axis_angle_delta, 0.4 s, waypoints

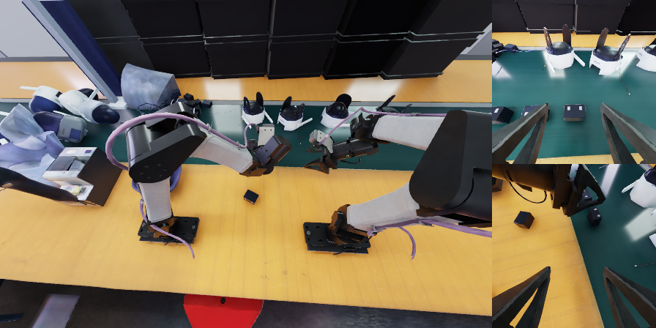R 252 -214 116, 19 70 -69, 96 -27 -1, 72. L 335 -48 108, 91 -5 -41, -3 -100 4, 72. Camera -93 -5 594, 54 5 -84, 5 -100 -3

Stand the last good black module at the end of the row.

right position: -3.7 5.7 -0.6; rotation: -0.70 0.05 0.71 30.7; gripper: 7.3
left position: -3.5 15.3 4.8; rotation: 0.18 0.36 -0.91 27.3; gripper: 7.3
